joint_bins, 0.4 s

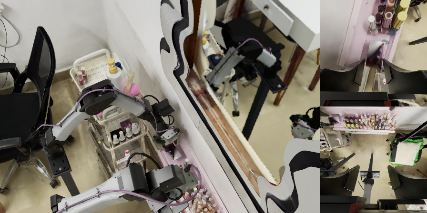R joints -11 85 109 -87 -6 -10, 273 -274 407, 45 1 -89, 0 -100 -1, 87. L joints -8 135 86 -13 43 60, 482 68 63, 24 -73 -64, -97 -23 -10, 54. Camera 91 -630 1475, 26 53 -81, 90 -44 0

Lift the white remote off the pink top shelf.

119 99 96 157 102 151 255 128 95 115 114 138 110 113
